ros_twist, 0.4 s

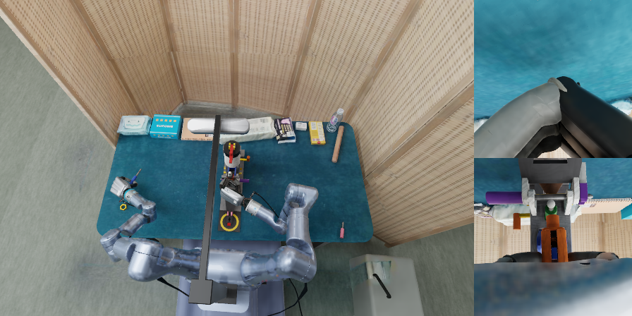R 385 2 198, 91 2 -41, -1 100 3, 27, tips -9 103 116, -23 123 145, -29 85 92, -45 83 82, -60 78 70. L 406 520 58, 66 -20 -73, 35 93 7, 14, tips -3 95 109, 16 109 140, 19 65 66, 34 65 59, 50 71 53. Camera -83 -48 1322, 46 2 -89, 5 -100 0

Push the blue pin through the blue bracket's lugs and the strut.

right_twist: {linear: {x: 0.000, y: 0.000, z: 0.000}, angular: {x: 0.00, y: 0.00, z: 0.00}}
right_gripper: {position: 0.000}
right_thumb: {thumb_x: 0.000, thumb_y: 0.000, thumb_z: 0.000}
right_index: {index_x: 0.000, index_y: 0.000, index_z: 0.000}
right_middle: {middle_x: 0.000, middle_y: 0.000, middle_z: 0.000}
right_ring: {ring_x: 0.000, ring_y: 0.000, ring_z: 0.000}
right_little: {little_x: 0.000, little_y: 0.000, little_z: 0.000}
left_twist: {linear: {x: -0.004, y: -0.140, z: 0.052}, angular: {x: 0.12, y: -0.19, z: -0.35}}
left_gripper: {position: 0.000}
left_thumb: {thumb_x: 0.000, thumb_y: 0.000, thumb_z: 0.000}
left_index: {index_x: 0.000, index_y: 0.000, index_z: 0.000}
left_middle: {middle_x: 0.000, middle_y: 0.000, middle_z: 0.000}
left_ring: {ring_x: 0.000, ring_y: 0.000, ring_z: 0.000}
left_little: {little_x: 0.000, little_y: 0.000, little_z: 0.000}
